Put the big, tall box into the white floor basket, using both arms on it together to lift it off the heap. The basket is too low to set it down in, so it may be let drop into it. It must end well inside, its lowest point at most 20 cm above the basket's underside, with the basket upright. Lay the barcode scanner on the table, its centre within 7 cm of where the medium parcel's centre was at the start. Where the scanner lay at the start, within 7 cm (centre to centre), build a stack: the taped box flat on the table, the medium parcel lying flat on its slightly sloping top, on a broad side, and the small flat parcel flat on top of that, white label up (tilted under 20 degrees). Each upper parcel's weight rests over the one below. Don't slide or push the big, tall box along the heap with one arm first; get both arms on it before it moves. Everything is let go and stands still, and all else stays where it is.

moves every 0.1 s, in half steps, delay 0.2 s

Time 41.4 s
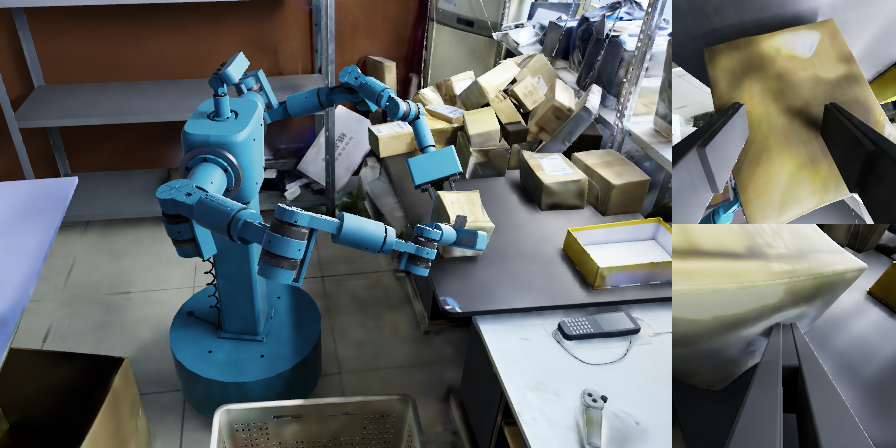C534 R591723565548556567586485451000e481664499 L584723603525560424595471508049e518674721

R499512494 L501508488
R498504502 L500502496
R496500502
R498500504
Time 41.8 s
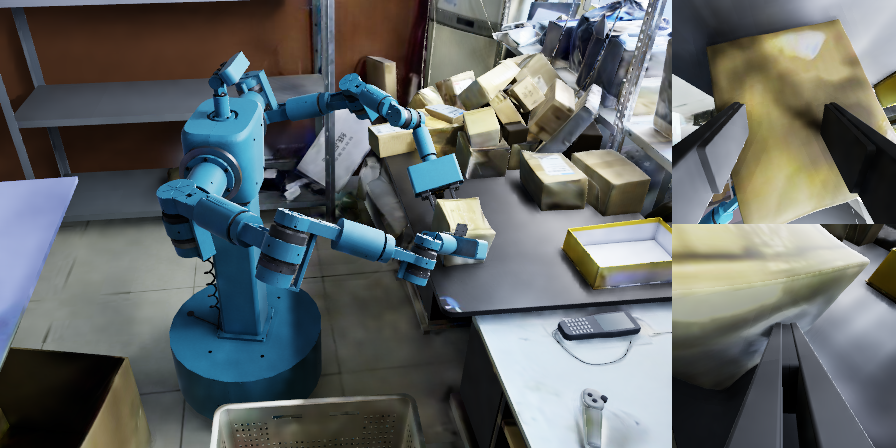C534 R591726562548556567586486451000e481666498 L584726599524559423595471508049e519679718

R498500504
R498500504
R498500504
R496500504
R498498486 L500498514
R499496470 L499498528
R489484451 L495488547
R479472436 L489478562
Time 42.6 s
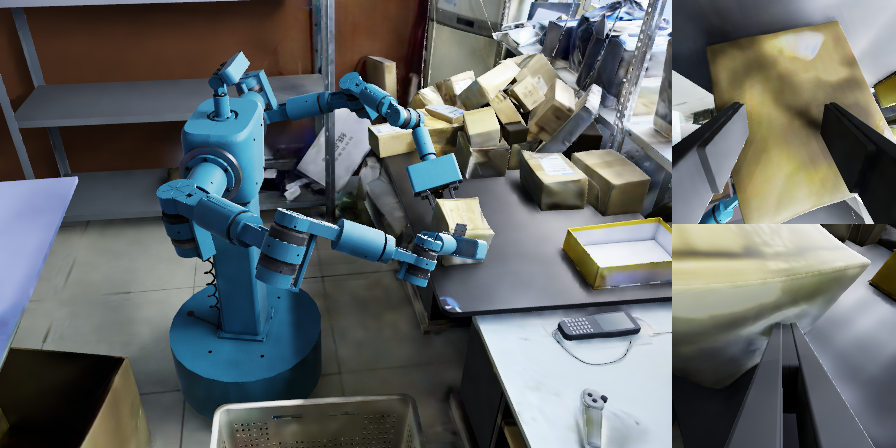C534 R590726562546556569587486453000e480666497 L583726601524558422596472509049e519677721

R457468458504498504500 L488472578502500500500
R434470487507494507500 L488472588504500502500
R425482532507488513500 L487472600504500504500
R422494573510484517500 L488472606507502505500
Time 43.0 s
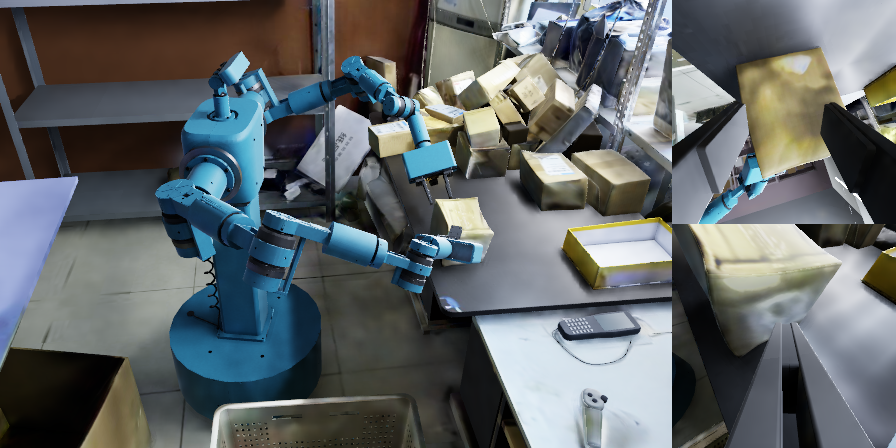C534 R582720553544555571588489454000e475664493 L580721615524559423596473508049e521669736

R421500589510484515500 L486472606507502505500
R425500591509484513500 L486472606507500505500
R436500596507484511500 L488470606
R443502603503486510500 L490466606502498502500
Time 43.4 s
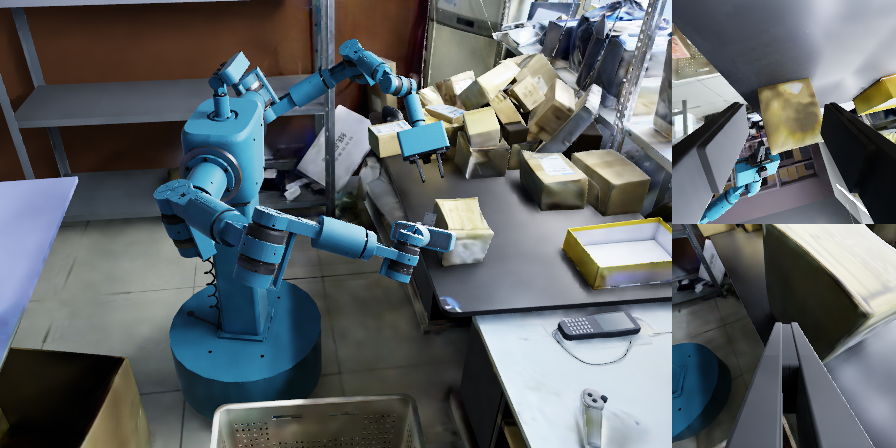C534 R565719568528554579594503465000e471660492 L577716638520564426597476506049e519661756

R456502610501486506500 L487464604500496502500
R466502614500486502500 L491462604
R477504617500490500500 L492462606496496500500
R483504619498492498500 L489462604494494501500
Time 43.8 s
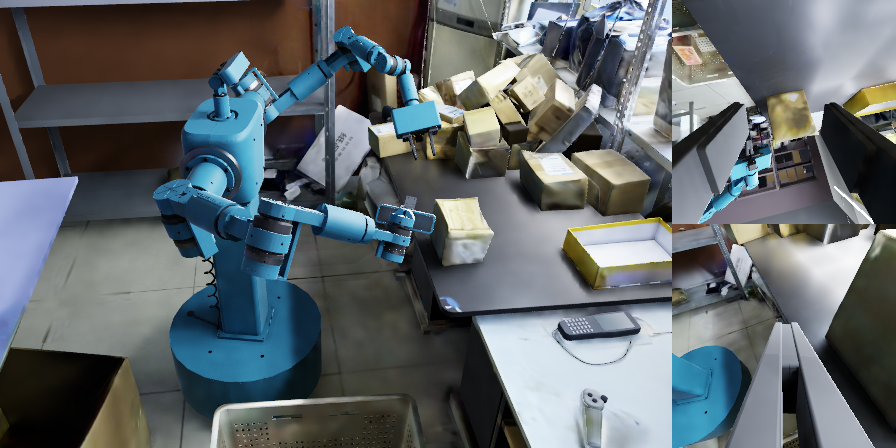C534 R554720591516554582596509475000e475658497 L574709660520565427597478507049e513657776

R489504618498492496500e542484568 L487466604492492499500e450498594
R493506619498492496500 L488468606492492499500
R497510619498494496500 L486474608494492501500
R501510619498496496500 L486478606492492501500
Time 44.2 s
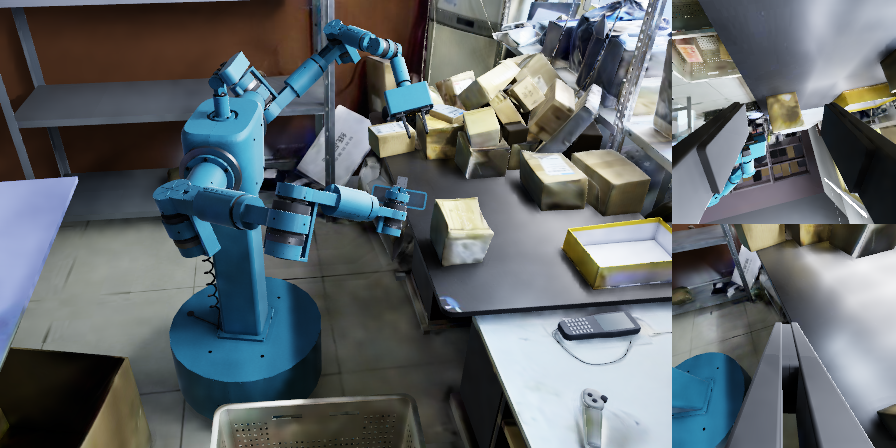C534 R551720616513555583598506480000e483656509 L570702683523562425597478512049e504657796

R505510620497496494500 L482486607492492501500
R509510620499498494500 L480492609492490501500
R509510620500500496500 L476504607494490503500
R511512619499500494500 L473512606496490502500
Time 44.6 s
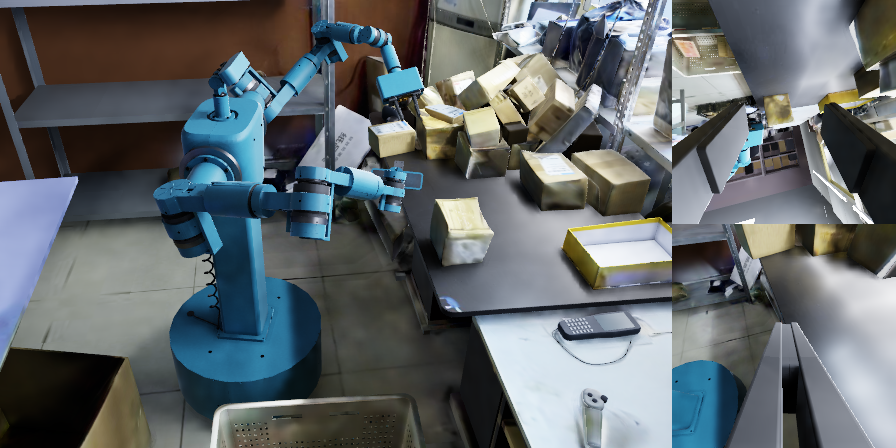C534 R552722642513556582598502483000e493656527 L566698706527558423596480519049e492663815

R513514619504502496500 L471522602496490504500e433542564
R513514619506504497500 L469532598497490506500e432546558
R513516619508508499500 L466542594501492506500
R511518619512510501500 L466548590501492506500
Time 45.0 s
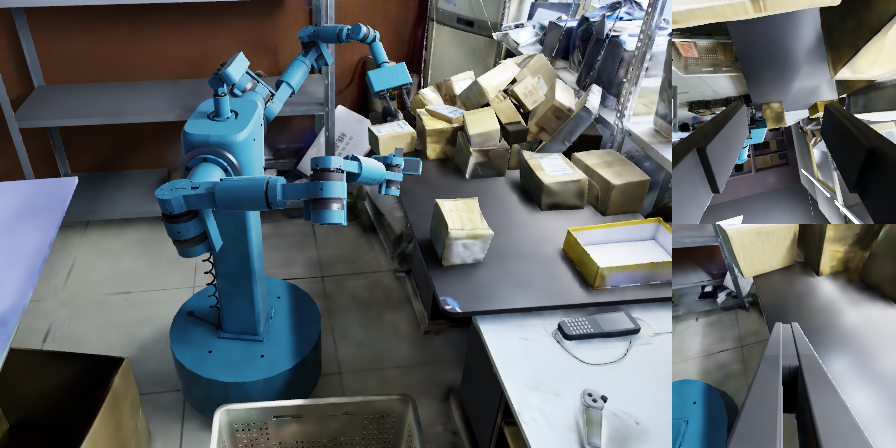C534 R556725667517554583598498481000e500661545 L560703728531557424595483526049e478673830

R509520618514510502500 L467556582503492508500
R509520618517512504500 L466564574505492508500
R505518604517512504500 L468556560505494508500
R504518588515510504500 L473550549505496508500
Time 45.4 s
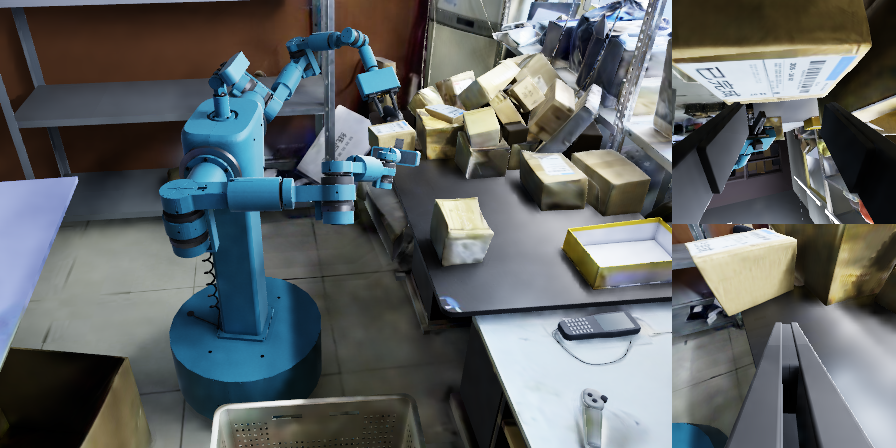C534 R560728693525546586596501472000e505673562 L552714747532561427594487530049e466686839

R503512562511506505500 L482536534502496504500
R499510544508504503500 L488524523500496504500
R500504522 L493512513
R497502506
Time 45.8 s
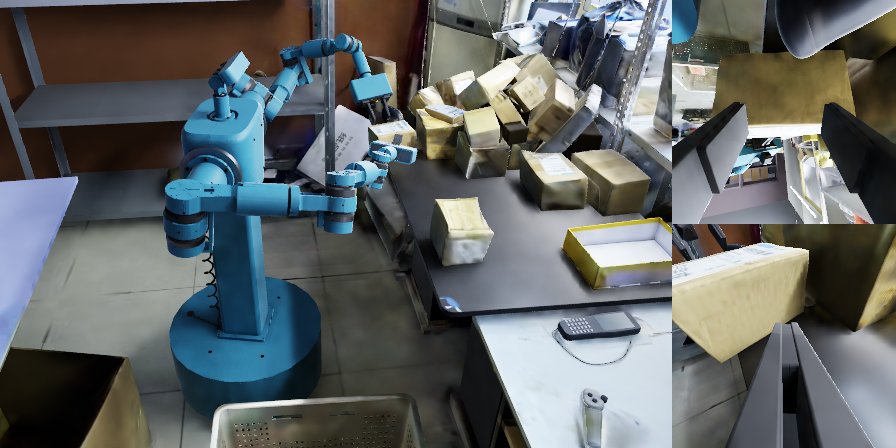C534 R561730709529538588594507466000e508687574 L547724757531564430594490533049e459695843

hold
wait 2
R502506518 L507514493
R504512536 L515526486
R501514546 L516534482
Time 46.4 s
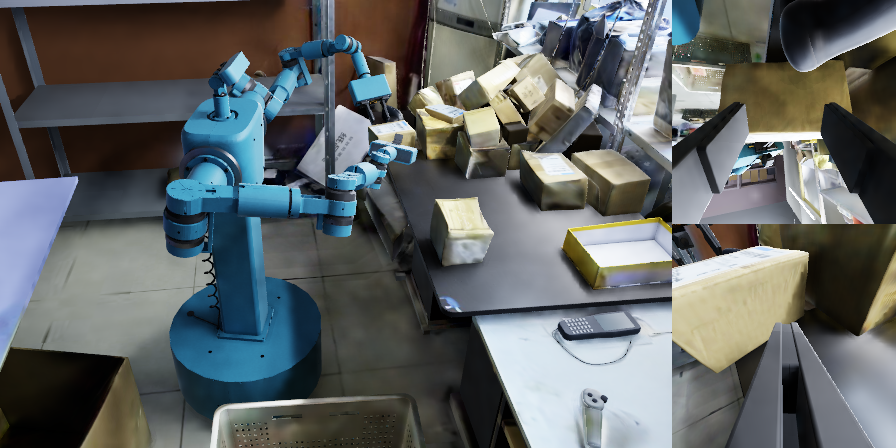C534 R562731712530537588593507465000e508690577 L547725758531565430594491534049e459696843

R500514552 L518536480
R495510543 L515526476
R492504533 L515516474
R494502523e489492529 L510508479
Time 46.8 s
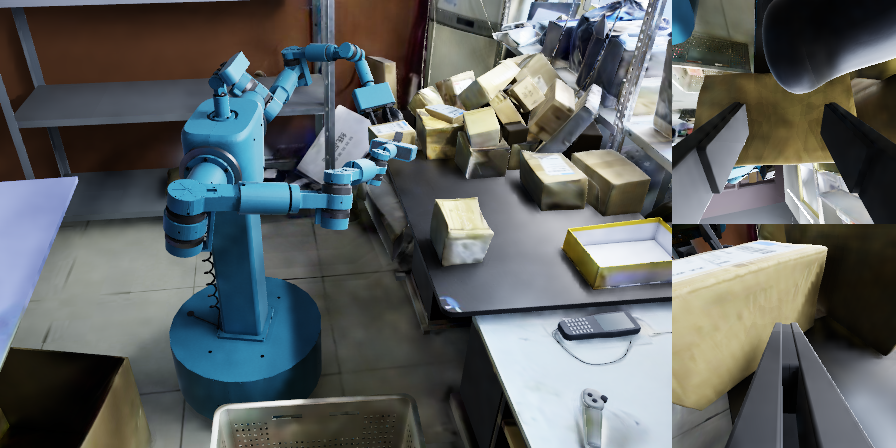C534 R563734721531537588593506465000e505692587 L551732754531565430594492534049e461694842

R494500515e492490521 L504502485
R495500509 L503500492
R494500505
R494500503
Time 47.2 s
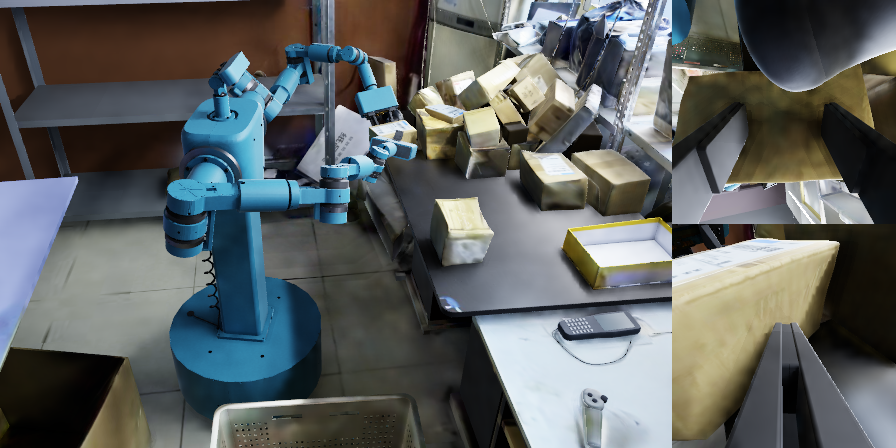C534 R564734724532537587592507463000e503691592 L553733750531565431594491533049e464692841

R494500503
R494500505
R492500505
R494500503
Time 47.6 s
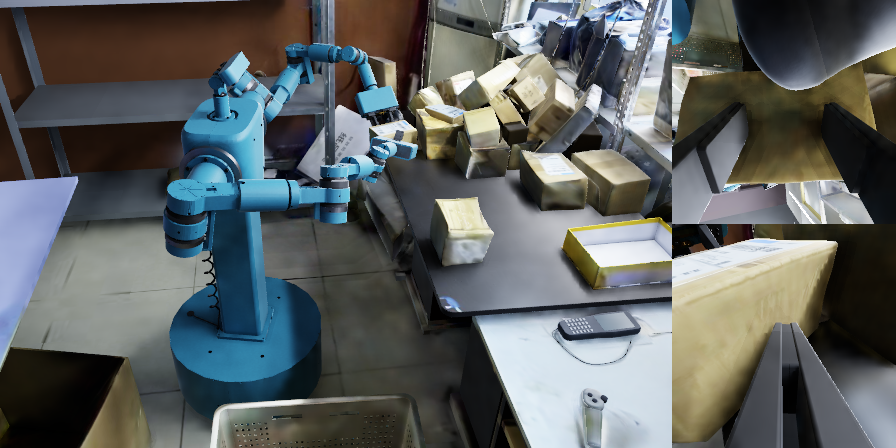C534 R564734724533537587592507462000e503691592 L553733750531565431594491533049e465691841

R494500505
R492500505
R492500505
R494500505
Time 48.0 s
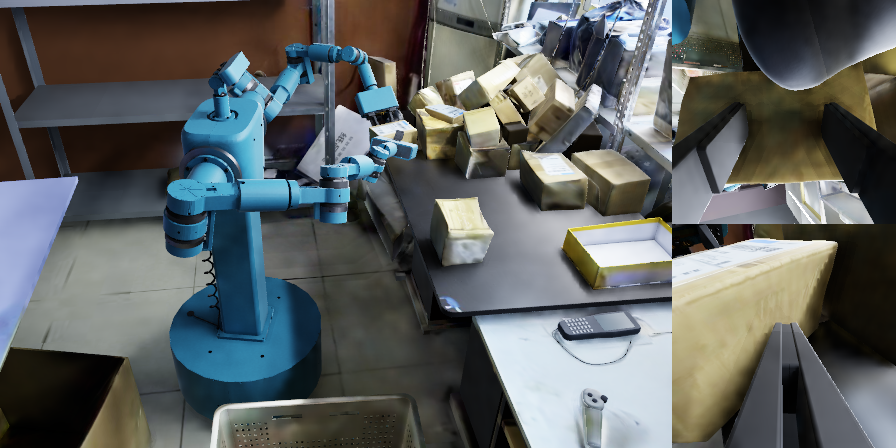C534 R564734724533537587592507462000e503691592 L553733750531565431594491533049e465691841

R494500503
R492500503
R492500505
R494500505
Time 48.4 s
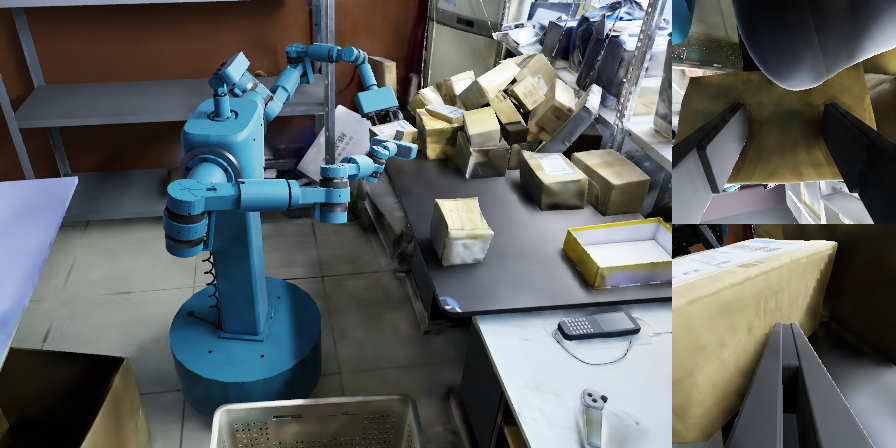C534 R564734724533537587592507462000e503691592 L553733750531565431594491533049e465691841

R494500503
R494500503
R494500505
R494492499e498484498 L499492494
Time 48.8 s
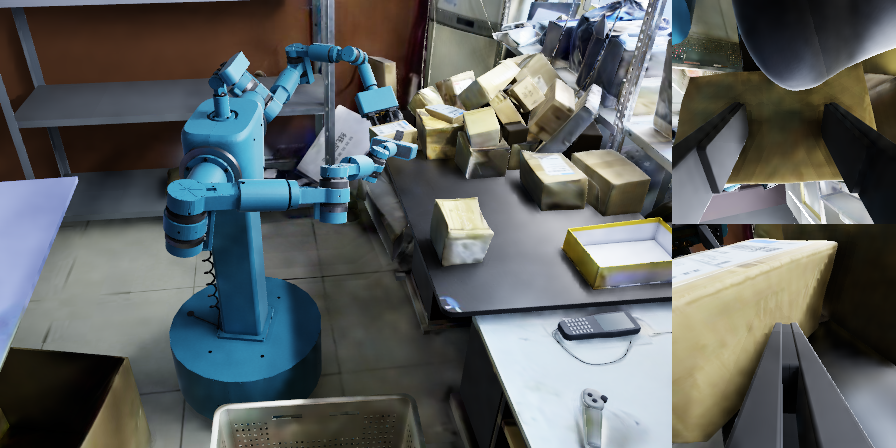C534 R564734724533537587592507462000e503691592 L553733750531565431594491533049e465691841

R493484491 L499484490
R495474476 L501474474498500498500
R500466466 L506466459
R504464459500502502500 L507464457498500500500
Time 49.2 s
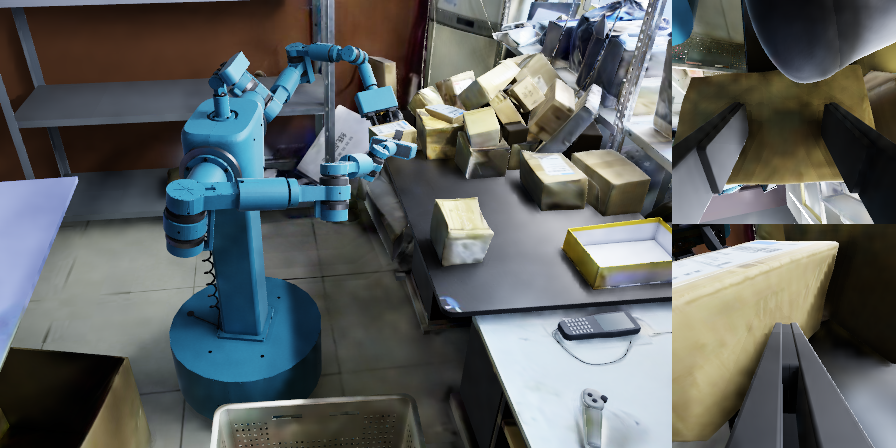C534 R563733722532537587593507463000e504688589 L552732748530566431594491533049e466690840

R503466455 L507464455496502498500
R505466451502502500500e512484442 L508464449
R508466447e511488438 L512466444496500500500
R515468432502502500500 L518464428494502499500
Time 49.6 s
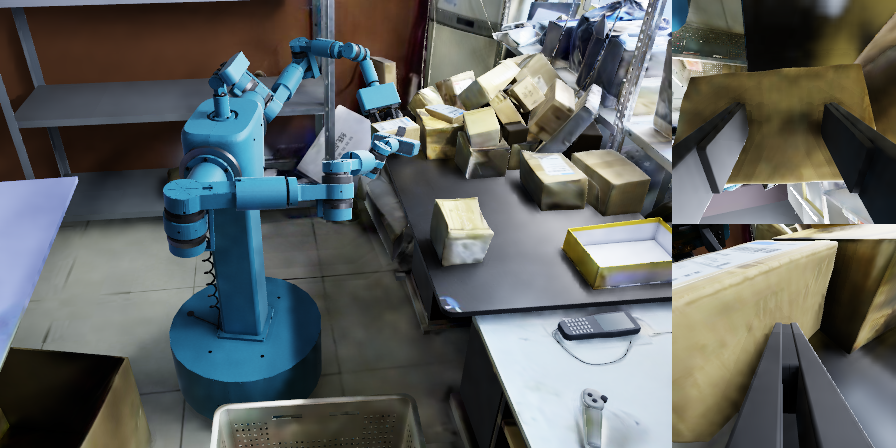C534 R565725712533537587592508461000e505682579 L554725739530564429594491532049e471683837

R521466417502504500500 L525464415496502498500
R524462409502504502500 L526462407496502498500
R525460403502504500500 L527460402494504499500
R525460403502506500500 L527460400494504499500
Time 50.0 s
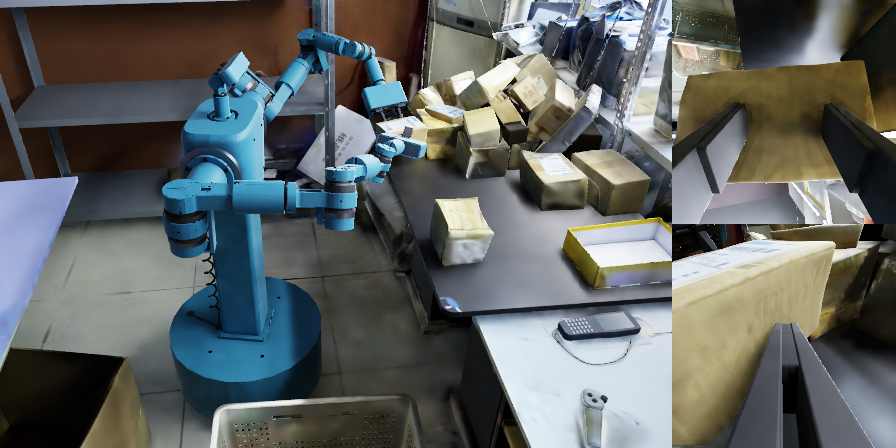C534 R569718696536536586591509459000e507678564 L558717722530561427594491532049e480673829

R525460403504506502500 L527462400494502499500
R523462403 L527462400494502499500
R525462401502504500500e473454435 L527462400494504499500e546448421
R527464400502506500500 L527464398494504499500e543452417
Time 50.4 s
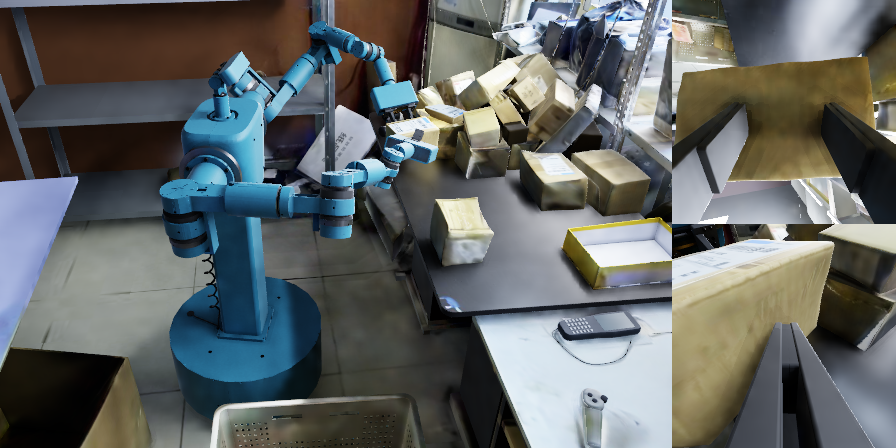C534 R574710675539534586589511456000e504671546 L565708701530557423595491530049e492663815

R523466401502506502500 L527464398496502498500
R523470399502506500500 L525470397494502499500
R525470397502506500500 L525472395494502499500
R523474397502506502500 L525476395494502499500
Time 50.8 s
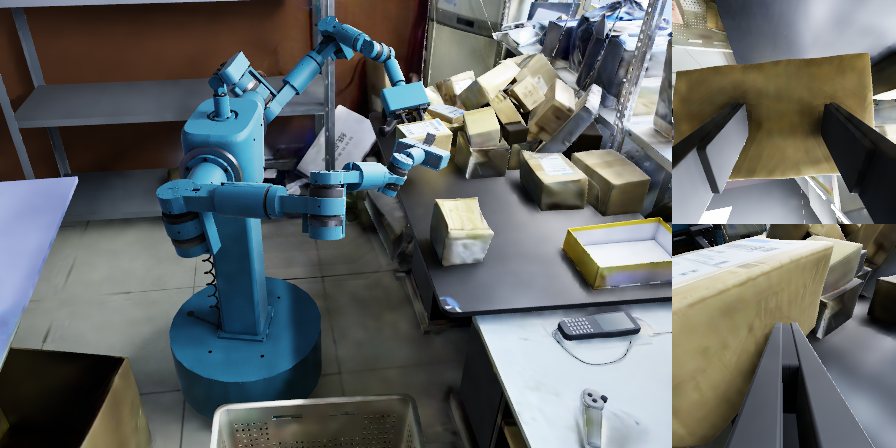C534 R580702653542533585587512452000e498662533 L571700679529553420595491528049e501655798

R523478397 L524480393494504499500
R521484395502504500500 L522486393494504499500
R521486395502506500500 L520488391492502499500
R520492393502506502500e469488457 L518492389494502499500
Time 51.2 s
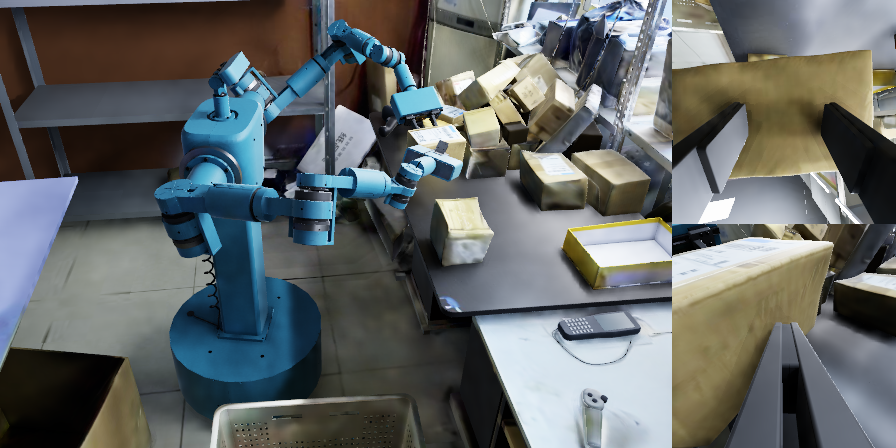C534 R585697630545532583585514449000e492658521 L577694657528548417596490527049e510654780

R518496393502506500500 L518496389494504499500e534534408
R516500394502506500500 L518500389492504499500e534546408
R516504392504506502500 L516506390492502501500
R517504396502506502500 L514506392494502501500
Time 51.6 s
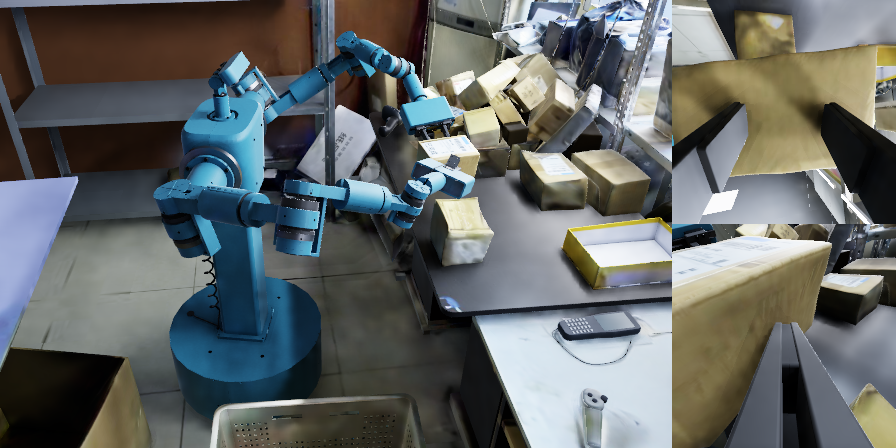C534 R589696606548531582583515446000e486657511 L582692633527543414596490525049e517659759

R515504398502506500500 L514506392494504499500
R512506412502504500500 L512506406494504499500
R512506424502504502500 L509508419
R510510443 L509512437496502500500
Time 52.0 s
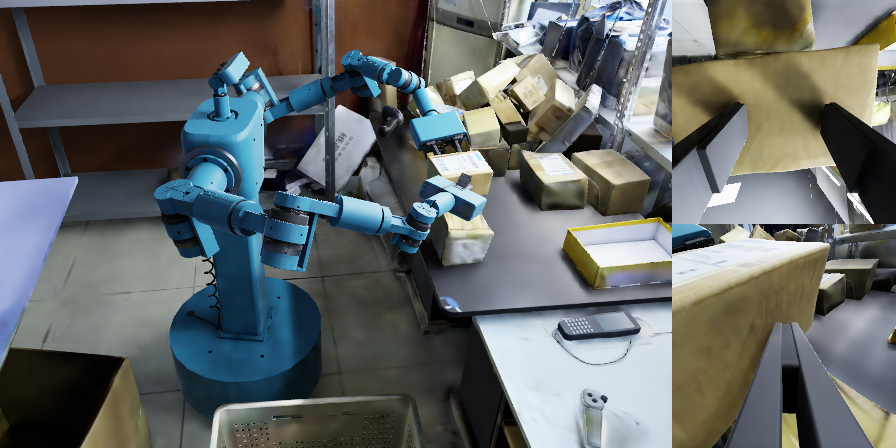C534 R593696584552529580580517443000e481659503 L586693611526538411597490524049e521668738

R507516457 L505516451e498548444
R505524469500502500500 L504524465
R503530475 L503530470496500500500
R502526484 L502528478
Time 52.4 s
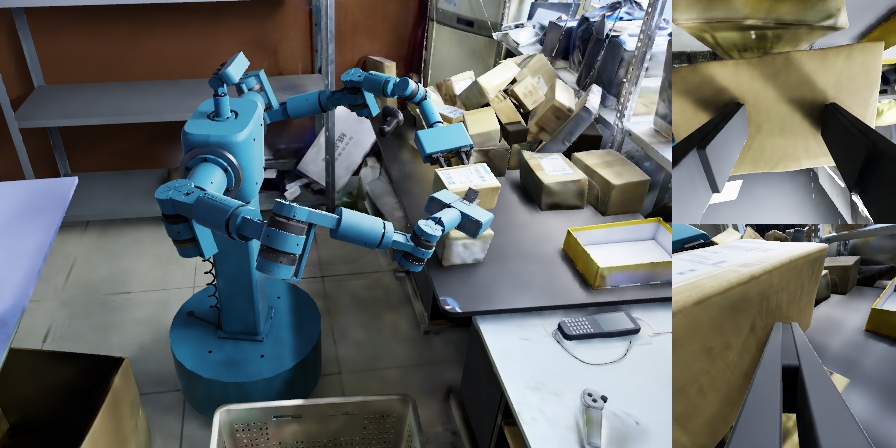C534 R595699572553529580579517441000e480662500 L588695598525537410597490523049e520677723

R501524488 L500524484
R500514496 L501512492
L500504498
hold
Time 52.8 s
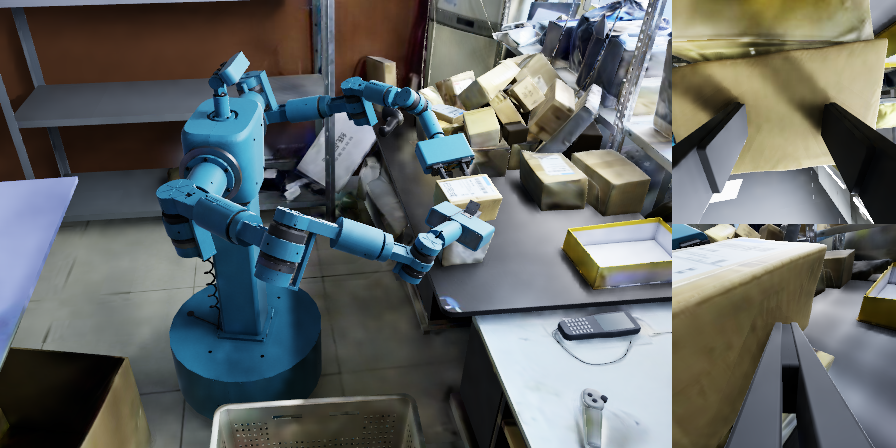C534 R595705568554529579578518440000e481665498 L589700594525535410597490523049e520682719

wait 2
R501500494 L496496515
R504500485 L491494531
R503500475 L488488556
R500500468 L484482572
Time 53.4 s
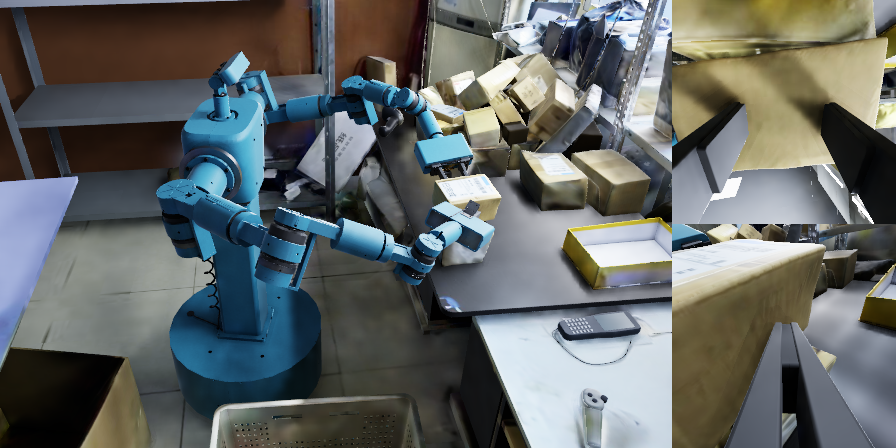C534 R595705568553529580579517442000e481666498 L588700596525535409597491523049e521680723

R493496458 L484482590513504494500
R487492451 L483486600525508489500
R484490447 L484488608536510482495
R482490448 L482492613548514479495
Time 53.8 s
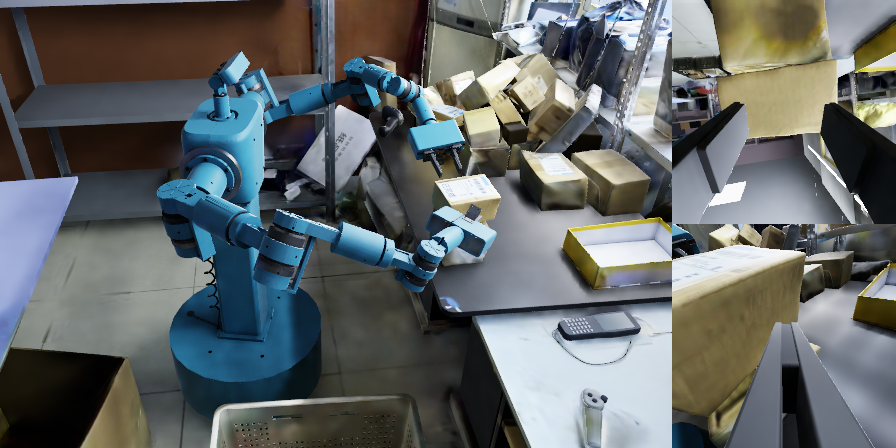C534 R594704561552529581580517442000e480666497 L584697612524540411597487520049e522671740

R482492448 L487490616548514477500
R484492447 L493488617544514477500
R485492455 L499488619542512479500
R488492461 L503486618540510479500e465446532
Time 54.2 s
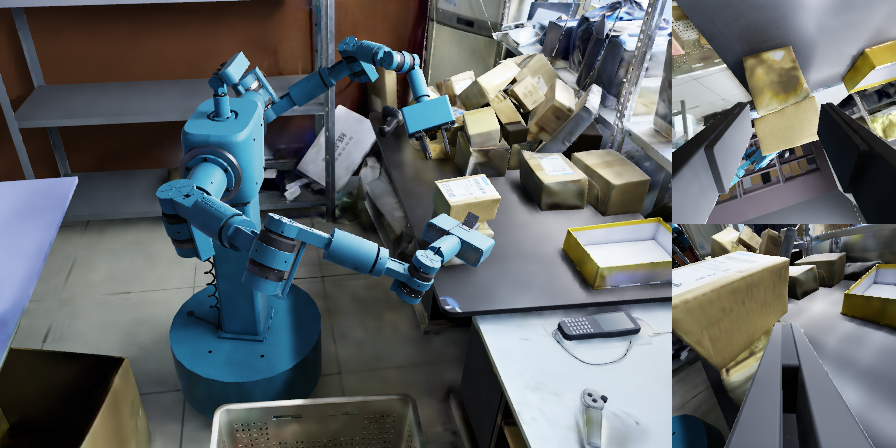C534 R590702550552529581580517442000e476666493 L580696637523565428595468501045e517657751

R491494471 L507488618538512480500e467450532
R494496481 L511488619538512482500
R497498490 L515490619536510482500
L519490617536510482500
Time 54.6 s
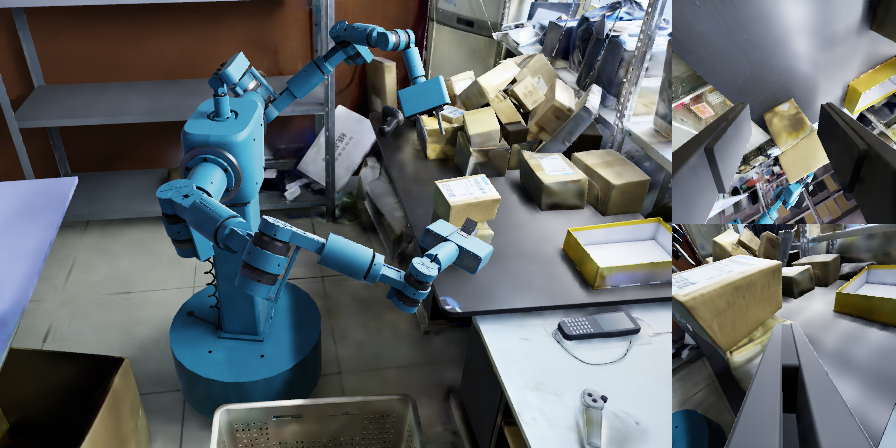C534 R588700542552529580580517442000e474666490 L580695663528581448588457480045e510647759

L521492616537510486500
L523492616537510486500
L527494616539510486500
L529496614541510487500
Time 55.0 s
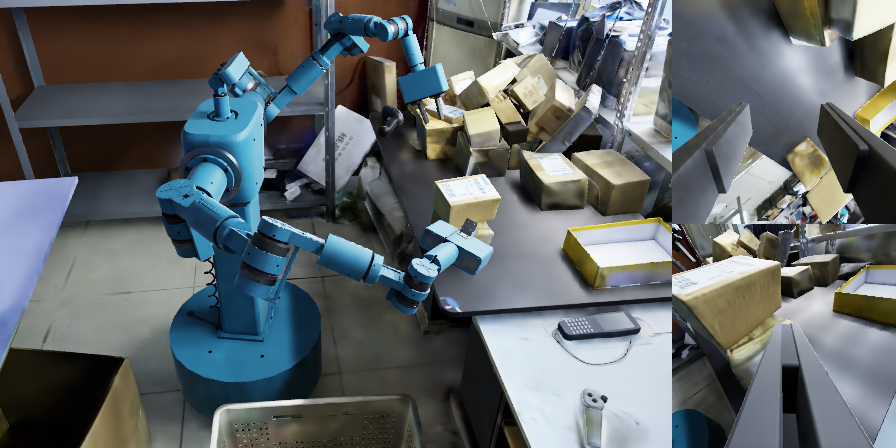C534 R588700542552529580580517442000e473666490 L584694690535589471580455460044e506642764

L531498613541512489495
L533500615541512491495
L537502613543512491500e490488501
L536502611546514493500e492490501
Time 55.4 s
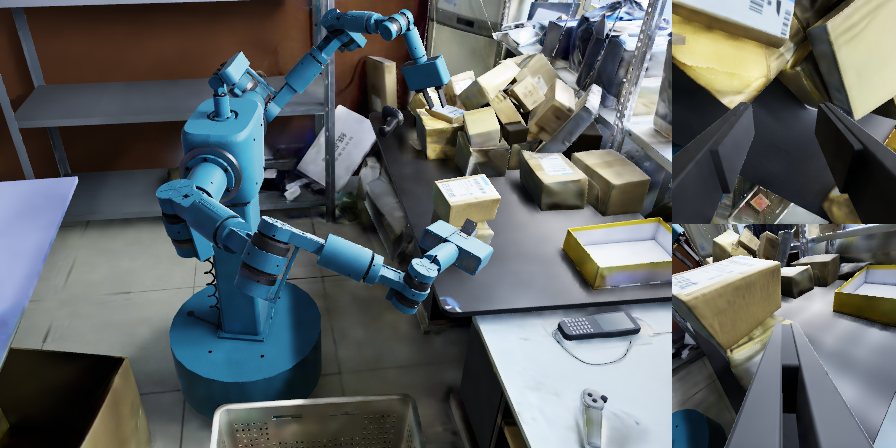C534 R588700542552529580580518442000e473666490 L591693715543590496571464439041e504640767

L533502599540512496500
L531506581534510496500
L522504558526508497500
L514502539518506498500
